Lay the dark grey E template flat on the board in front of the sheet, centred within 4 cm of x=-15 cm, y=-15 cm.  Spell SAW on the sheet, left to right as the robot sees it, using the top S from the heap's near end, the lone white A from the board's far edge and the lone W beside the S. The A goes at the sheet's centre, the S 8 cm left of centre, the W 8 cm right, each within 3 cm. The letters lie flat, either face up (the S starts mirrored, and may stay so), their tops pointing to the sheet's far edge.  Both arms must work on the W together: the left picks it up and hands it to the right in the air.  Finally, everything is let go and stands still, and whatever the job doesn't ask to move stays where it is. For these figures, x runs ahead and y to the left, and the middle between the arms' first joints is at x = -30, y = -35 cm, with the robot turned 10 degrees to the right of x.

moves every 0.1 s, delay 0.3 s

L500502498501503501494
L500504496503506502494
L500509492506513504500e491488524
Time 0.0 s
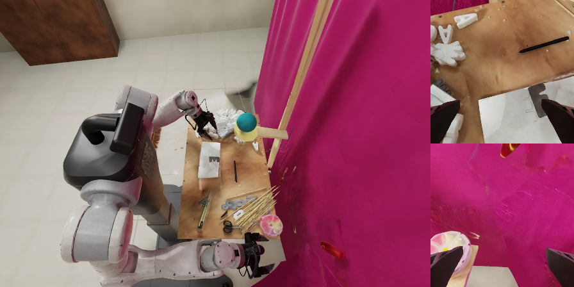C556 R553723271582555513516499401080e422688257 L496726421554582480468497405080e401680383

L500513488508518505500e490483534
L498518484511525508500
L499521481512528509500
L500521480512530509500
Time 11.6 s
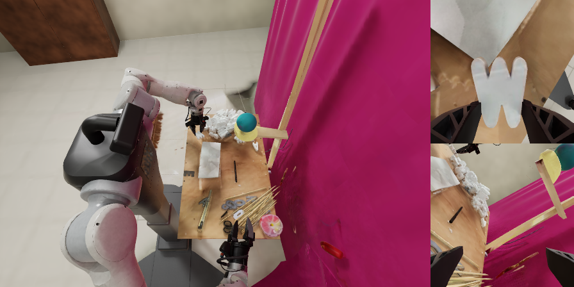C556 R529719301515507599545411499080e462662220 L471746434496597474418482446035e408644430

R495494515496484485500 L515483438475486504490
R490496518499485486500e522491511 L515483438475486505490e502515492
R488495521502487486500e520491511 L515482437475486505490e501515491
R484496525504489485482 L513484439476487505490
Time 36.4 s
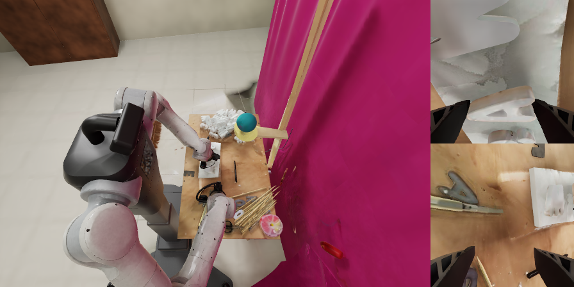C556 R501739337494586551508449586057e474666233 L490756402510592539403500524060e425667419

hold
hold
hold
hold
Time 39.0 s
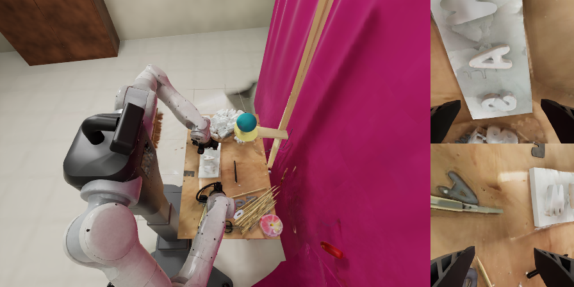C556 R501739337494586551508449586057e474666233 L486737406506597524403500524079e426643435

hold
hold
hold
hold
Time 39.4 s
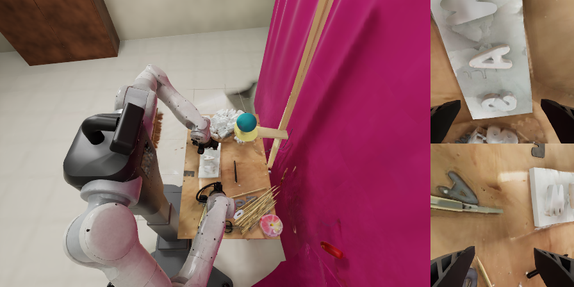C556 R501739337494586551508449586057e474666233 L486737406506597524403500524079e426643435

done
